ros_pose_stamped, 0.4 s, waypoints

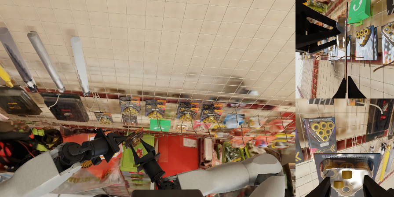R 387 91 510, 84 55 -1, -55 84 1, 42. L 381 135 592, 47 -70 -54, 83 55 0, 3. Camera 79 53 1434, 49 -1 -87, 0 -100 1
right_pose: {position: {x: 0.3867, y: 0.0906, z: 0.5098}, orientation: {x: -0.201, y: 0.681, z: 0.205, w: 0.674}}
right_gripper: {position: 0.0420}
left_pose: {position: {x: 0.3806, y: 0.1348, z: 0.5921}, orientation: {x: 0.415, y: 0.772, z: -0.227, w: 0.424}}
left_gripper: {position: 0.0032}

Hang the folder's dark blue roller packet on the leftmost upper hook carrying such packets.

right_pose: {position: {x: 0.4036, y: 0.0973, z: 0.5075}, orientation: {x: -0.201, y: 0.681, z: 0.205, w: 0.674}}
right_gripper: {position: 0.0155}
left_pose: {position: {x: 0.3971, y: 0.1412, z: 0.5897}, orientation: {x: 0.414, y: 0.773, z: -0.225, w: 0.425}}
left_gripper: {position: 0.0000}
